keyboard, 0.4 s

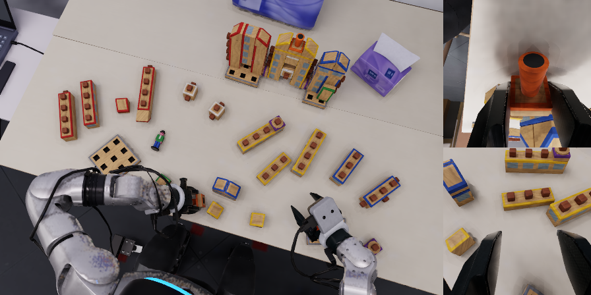R 182 755 98, -41 58 70, 85 -5 53, 49. L -60 839 114, 50 86 7, -11 -2 99, 31. Camera 857, 0 96 29, 100 0 0

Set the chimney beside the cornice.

R> d27 r4 s5 i2 e7 j1 L> r7 w2 x31
